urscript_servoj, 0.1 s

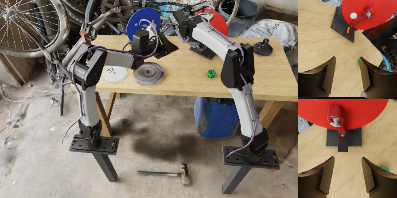R joints 38 127 128 -63 56 62, 470 -117 672, 72 -49 -49, -60 -80 -7, 59. L joints -29 104 64 30 12 -44, 438 13 652, 73 -66 -18, -37 -60 71, 52. Camera -410 -17 1332, 61 12 -78, 12 -99 -6
servoj([0.6671, 2.2190, 2.2258, -1.0917, 0.9771, 1.0865]) # right
rq_move(81) # right
servoj([-0.5111, 1.8237, 1.1118, 0.5242, 0.2171, -0.7642]) # left
rq_move(103) # left

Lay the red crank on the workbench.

servoj([0.6722, 2.2108, 2.0385, -0.5251, 1.2397, 0.7100]) # right
servoj([-0.5093, 1.8267, 1.1107, 0.5260, 0.2204, -0.7632]) # left
rq_move(102) # left
